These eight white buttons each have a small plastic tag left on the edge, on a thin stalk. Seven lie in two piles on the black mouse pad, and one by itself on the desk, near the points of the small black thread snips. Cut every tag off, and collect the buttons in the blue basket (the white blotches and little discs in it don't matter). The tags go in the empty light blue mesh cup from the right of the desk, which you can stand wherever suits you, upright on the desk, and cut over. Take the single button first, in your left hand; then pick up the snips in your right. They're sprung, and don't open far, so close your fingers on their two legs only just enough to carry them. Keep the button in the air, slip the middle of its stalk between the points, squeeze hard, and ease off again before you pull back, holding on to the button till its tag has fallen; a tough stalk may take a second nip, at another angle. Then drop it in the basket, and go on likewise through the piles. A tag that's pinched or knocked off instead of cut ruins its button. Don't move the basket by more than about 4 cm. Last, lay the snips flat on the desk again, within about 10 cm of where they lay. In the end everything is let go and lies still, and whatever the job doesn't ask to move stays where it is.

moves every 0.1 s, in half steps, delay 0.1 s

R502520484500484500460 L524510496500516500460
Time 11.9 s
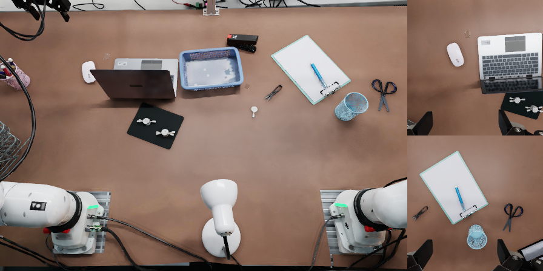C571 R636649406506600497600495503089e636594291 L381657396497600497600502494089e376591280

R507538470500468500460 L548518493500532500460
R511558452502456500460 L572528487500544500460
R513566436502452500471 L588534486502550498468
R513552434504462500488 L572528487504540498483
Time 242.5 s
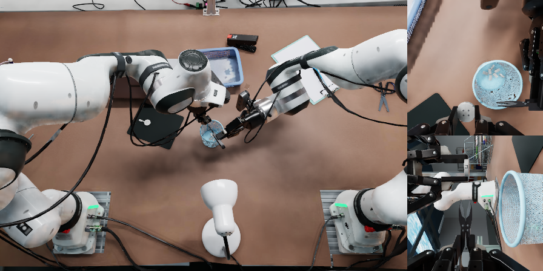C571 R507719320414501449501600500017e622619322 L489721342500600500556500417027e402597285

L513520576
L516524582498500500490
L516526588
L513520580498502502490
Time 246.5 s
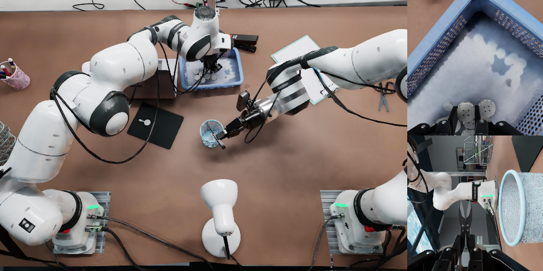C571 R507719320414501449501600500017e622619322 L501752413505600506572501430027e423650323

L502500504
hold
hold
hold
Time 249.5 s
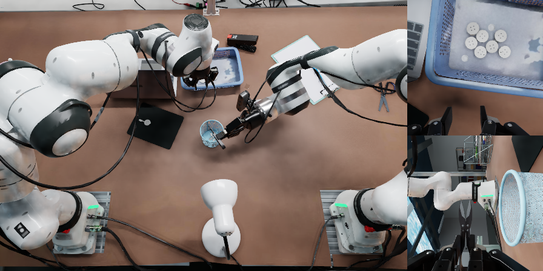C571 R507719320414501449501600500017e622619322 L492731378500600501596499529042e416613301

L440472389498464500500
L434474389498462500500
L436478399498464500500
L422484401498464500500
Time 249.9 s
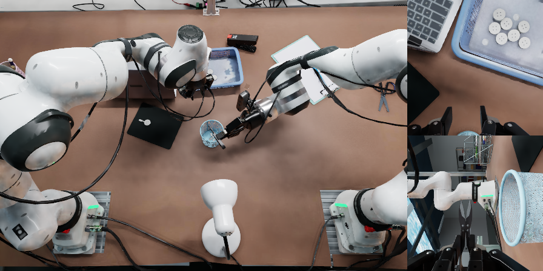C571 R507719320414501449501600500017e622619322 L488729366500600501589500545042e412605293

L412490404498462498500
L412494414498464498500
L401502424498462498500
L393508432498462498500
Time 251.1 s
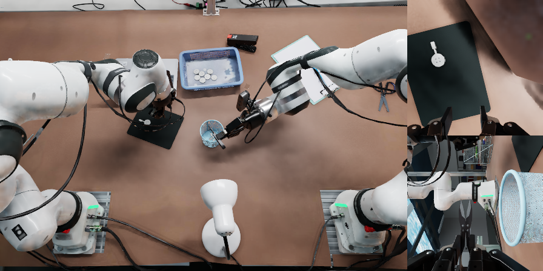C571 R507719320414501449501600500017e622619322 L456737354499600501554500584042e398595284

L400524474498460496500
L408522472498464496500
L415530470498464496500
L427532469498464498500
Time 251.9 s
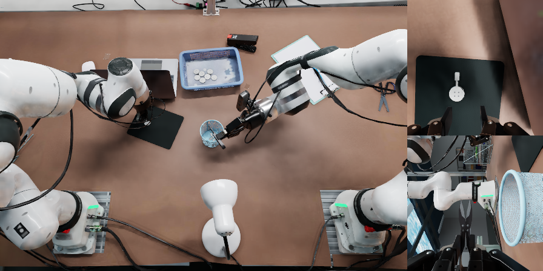C571 R507719320414501449501600500017e622619322 L437746355499600502527498596042e395595286

L476536476
L480534476
L482530478
L486528478
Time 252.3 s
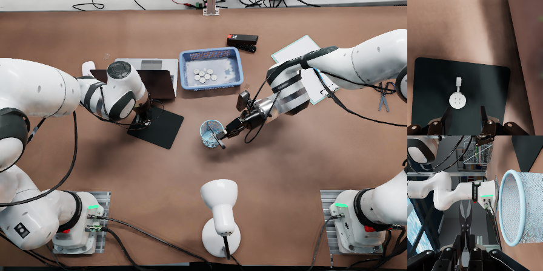C571 R507719320414501449501600500017e622619322 L436750355500600501523499597042e397596288

L486528478
L488528478
L488528478
L488522478
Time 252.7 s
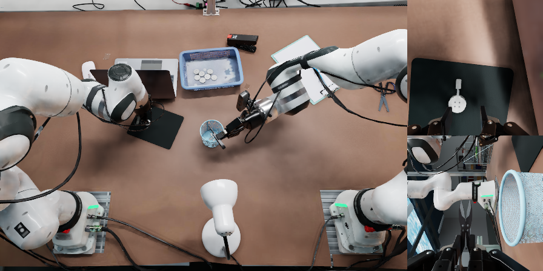C571 R507719320414501449501600500017e622619322 L435753354500600501523499597042e398598289

L488516480
L488510480
L488506482
L490506482
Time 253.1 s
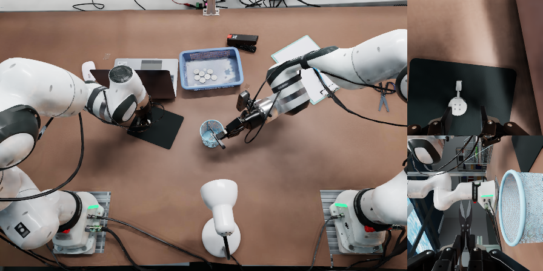C571 R507719320414501449501600500017e622619322 L435754354499600501523499597042e399598290

L490506482
L490506482
L490504484
L492502488
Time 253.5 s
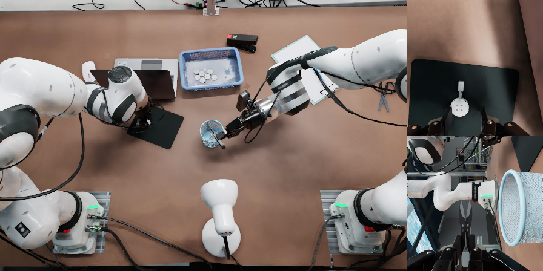C571 R507719320414501449501600500017e622619322 L435755353500600500524500597042e399598291

L496498492
L498496496
L500494498
L502494500
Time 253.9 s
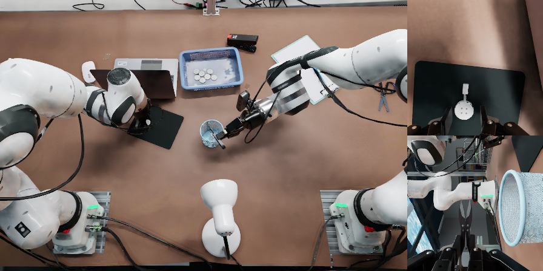C571 R507719320414501449501600500017e622619322 L434756352500600500524500597042e399598291

L502494500
L502494500
L500494498
L500494498
L500494498
L500494498
L500496498
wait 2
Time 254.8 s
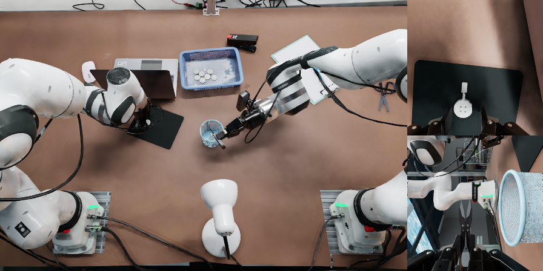C571 R507719320414501449501600500017e622619322 L434755352500600500524500597042e399598290

hold
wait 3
L500506498500506500500
L500512496500510500500
L500512496500508500500
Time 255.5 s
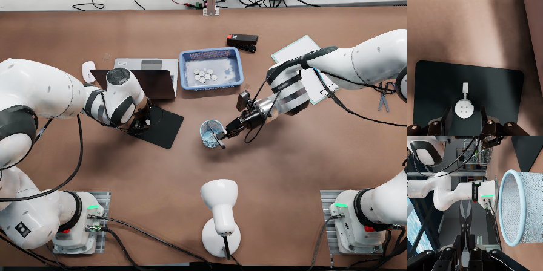C571 R507719320414501449501600500017e622619322 L434755352500600500525500597042e399598290

L500516496500510500500
L500518500502512500500
L500516502502510500500
L500516506
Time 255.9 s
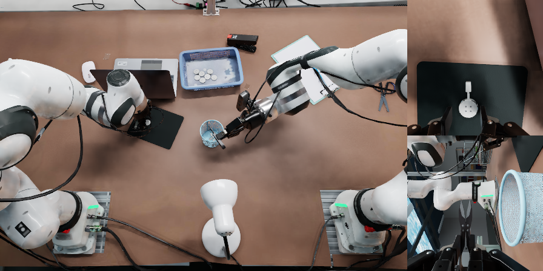C571 R507719320414501449501600500017e622619322 L434756350500600499530501595042e399598290

L500514508
L500514508
L500514508
L500514508
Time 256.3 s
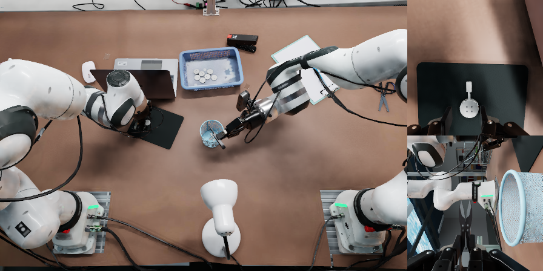C571 R507719320414501449501600500017e622619322 L434756350500600499532500595042e399598290

L500514508
L500514506
L500512504
L502508504
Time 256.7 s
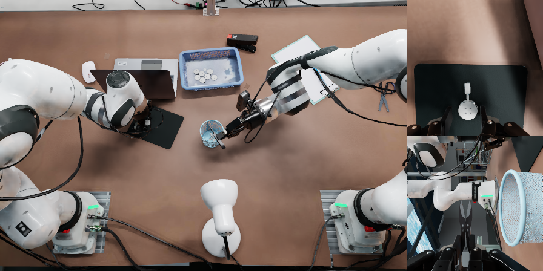C571 R507719320414501449501600500017e622619322 L434757350500600500532500595042e399598291

L502504504
L504498506
L504496506
L504496504
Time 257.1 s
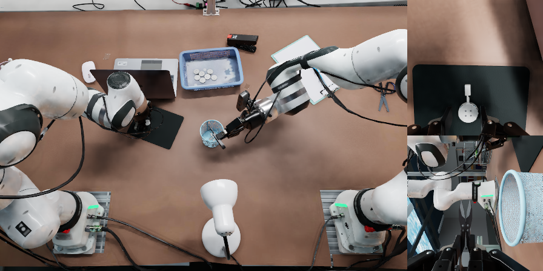C571 R507719320414501449501600500017e622619322 L434758350500600500532500595042e400599292

hold
hold
hold
hold
L498500498498498502460
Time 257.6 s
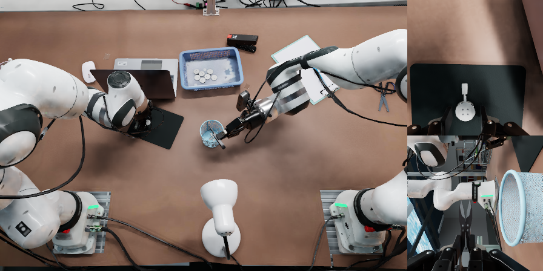C571 R507719320414501449501600500017e622619322 L434757351500600501532499595042e400599292

L498500498498498502460
L498500498498498502460
L498500500500498500473
L498500500500498500474
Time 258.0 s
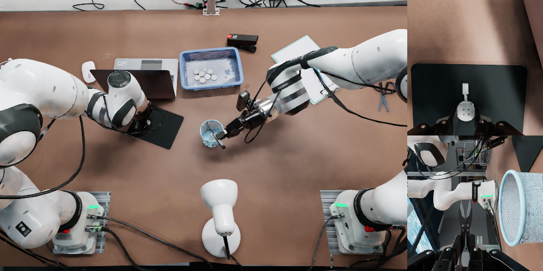C571 R507719320414501449501600500017e622619322 L434757351500600500532500595027e400599292

L498500500500498500474
L498500500500498500474
hold
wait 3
L504484498500502500490
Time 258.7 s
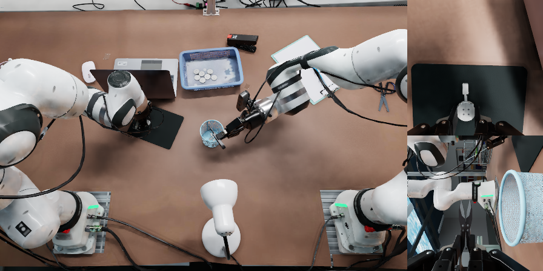C571 R507719320414501449501600500017e622619322 L434757351500600500532500595027e400599292

L508468498500504500490
L520458494500522500490
L530448491502538500490
L538444487502552500490
L540444483502558498490
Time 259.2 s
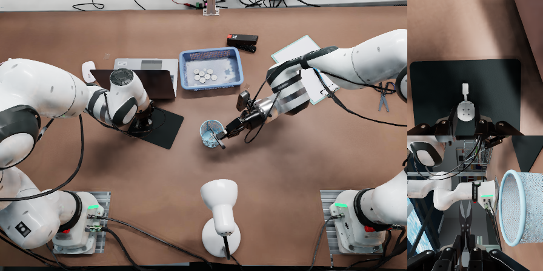C571 R507719320414501449501600500017e622619322 L436755351499600500540501592027e399598290

L542446481502560498490
L542450481502562498490
L542450481502562500490
L542450481502562500490
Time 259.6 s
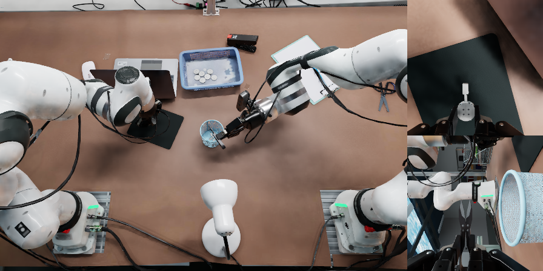C571 R507719320414501449501600500017e622619322 L443750349500600500563500578027e398597287

L540450483502562500490
L540450485502564500490
L540450485502564500490
L540452487502562500490
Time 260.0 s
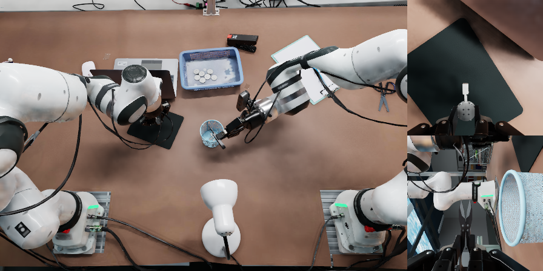C571 R507719320414501449501600500017e622619322 L449746347500600499582500557027e397596285

L540452487502562500490
L540452489502562500490
L540452491502562500490
L540452491502564500490
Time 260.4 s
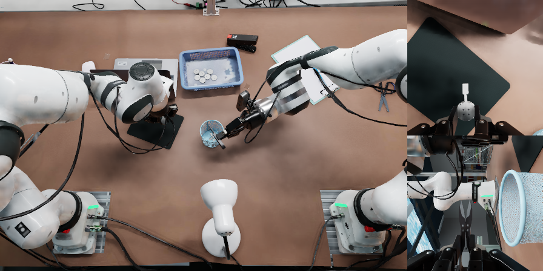C571 R507719320414501449501600500017e622619322 L455741345500600499595500531027e397595284

L540452493504564500490
L540452495504562500490
L540452495504562500490
L540452497504562500490
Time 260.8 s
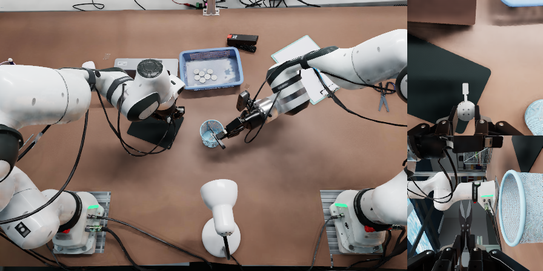C571 R507719320414501449501600500017e622619322 L462737345501600499600499503027e397595283

L542452499504562500490
L542452499504562500490
L542454501504564502490
L542456503504564502490
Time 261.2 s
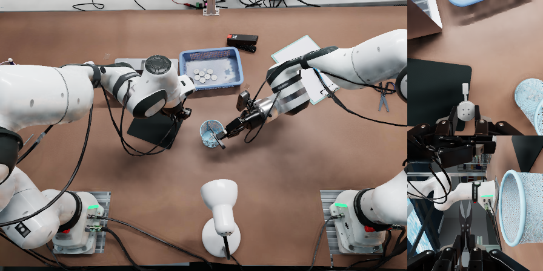C571 R507719320414501449501600500017e622619322 L468733344501600499597498475027e398595282

L542458505502562502490
L544462507502562502490
L546464509502562502490
L548468509504562500490
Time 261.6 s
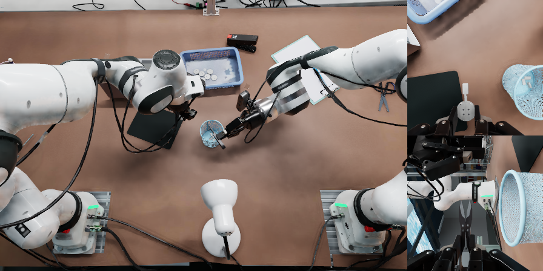C571 R507719320414501449501600500017e622619322 L474727344501600498585498448027e398595282

L550474509504562500490
L550476507502562502490
L546480501502556502490
L546482497502550502490
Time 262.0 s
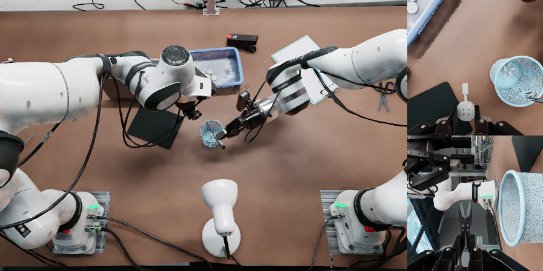C571 R507719320414501449501600500017e622619322 L481723344501600499567498426027e400595282

L540486491502534502490
L536488485502522502490
L530492481504514502490
L528494477504512502490
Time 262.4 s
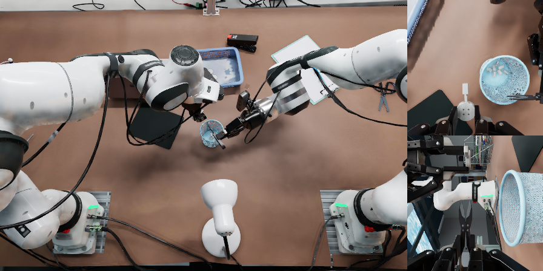C571 R507719320414501449501600500017e622619322 L486721342501600498557498418027e401596283

L520496482504510502490
L518496484504506502490
L516496484504504502490
L516496484
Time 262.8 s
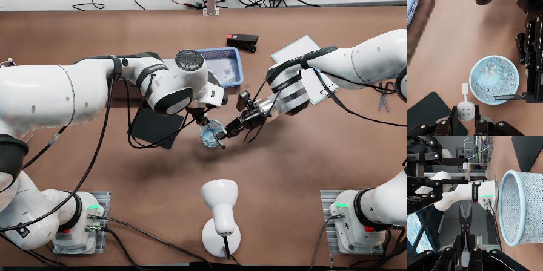C571 R507719320414501449501600500017e622619322 L489721339501600498554498416027e402596282

L514496488
L512496488
L512496488
L512496486
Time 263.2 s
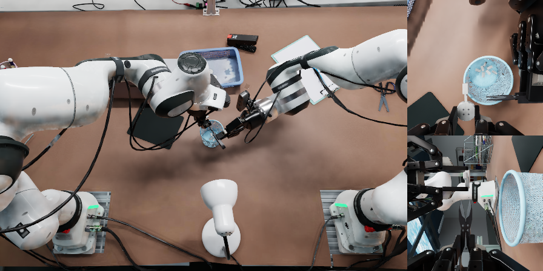C571 R507719320414501449501600500017e622619322 L490721336501600498554498416027e402596282

L514496484
L510496488
L508496494
L504496498
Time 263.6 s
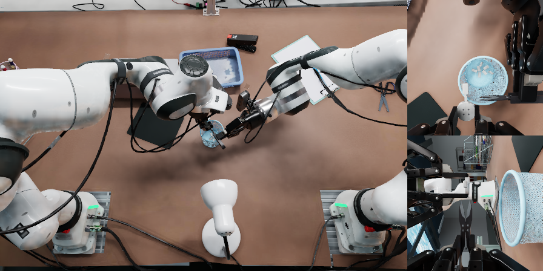C571 R507719320414501449501600500017e622619322 L492721334501600498554498416027e402596281

L504496500
L504496500
L504496500
L504496500
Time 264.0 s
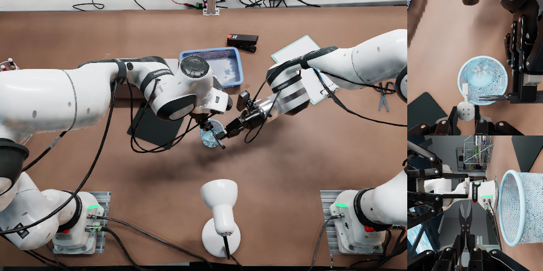C571 R507719320414501449501600500017e622619322 L492721334501600499554498416027e402596281

L504498500
hold
hold
hold
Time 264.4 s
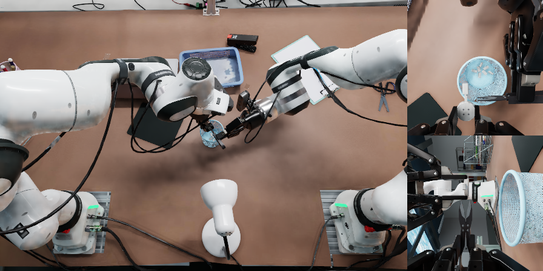C571 R507719320414501449501600500017e622619322 L492720334500600500553500415027e403596281

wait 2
L500500498
L502500494
L502500490
L504500488
L504500486
L502500486
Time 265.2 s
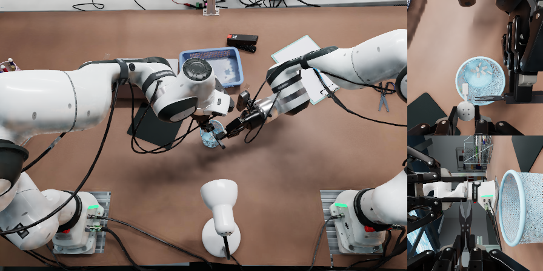C571 R507719320414501449501600500017e622619322 L493720333500600500553500415027e403596281

L502500486
L502500486
L504500484
L504500484
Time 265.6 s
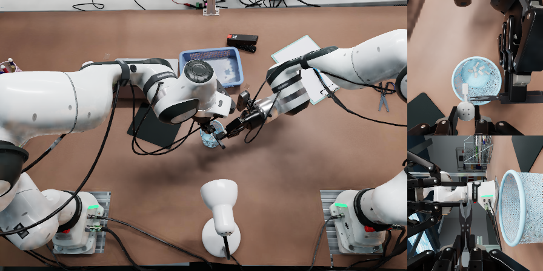C571 R507719320414501449501600500017e622619322 L494720332500600500553500415027e403596281

L504500484
L502500486
L500502490
L498502494
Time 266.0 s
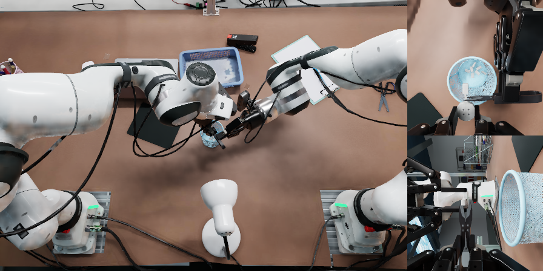C571 R507719320414501449501600500017e622619322 L495720330500600500553500415027e403596280

L496502496
L496502496
L496502496
L496502496
L496502496
L496500496
hold
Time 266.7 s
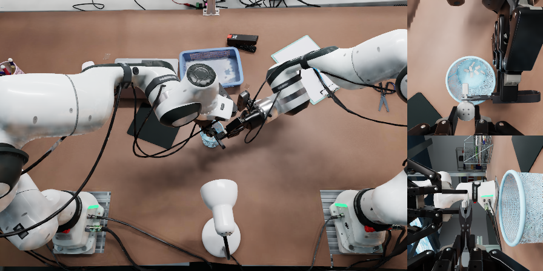C571 R507719320414501449501600500017e622619322 L495720329500600500553500415027e403596280

hold
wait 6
R500500500500500500492
R500500500500500500492
R500500500500500500493
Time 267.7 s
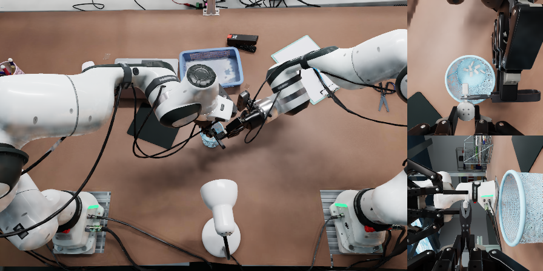C571 R507719320414501449501600500015e622619322 L494721329500600499553500415027e403596280

R500500500500500500495
R502502502500500500495
R502502502500500500495
R502502502
R502502502
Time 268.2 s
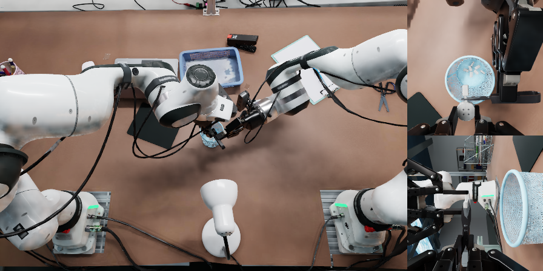C571 R507719320414501449501600500014e622619322 L495720329500600500553500415027e403596280

R502502502
R504502502
R504502502 L502500502
R504502502 L506500504
R504502502 L508500504
R504502500 L510500506
L510500506
L510500504
L510500504
L512500504
L510500504
L510500504
R502502498500500500514 L510500504
L510502504
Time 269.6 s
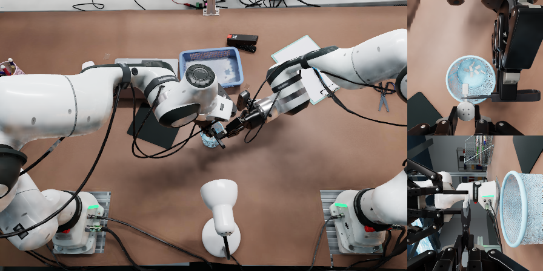C571 R507719320414500450501600500014e622619322 L494720329500600500553500415027e403596280

L508502504
R498500496502500500491 L504508500
R496494494502498500489 L498512496
R494492494502498500491 L498514496
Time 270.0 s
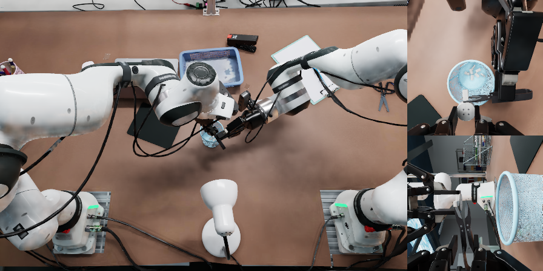C571 R508720321413501450501600499022e622620322 L496719330501600501553500415027e403596280

R494492494 L498510496
R496492496 L500504498
R498494498
R500494500
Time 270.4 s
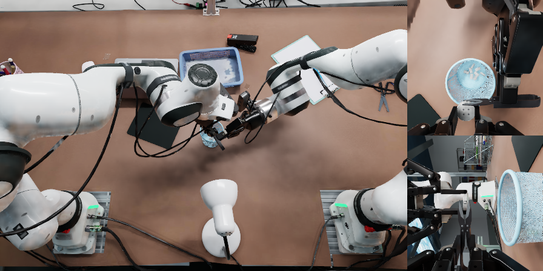C571 R507720320414500450501600499017e622619322 L496721330500600500553500415027e404597281

R500496502
R502496502
R502496502
hold
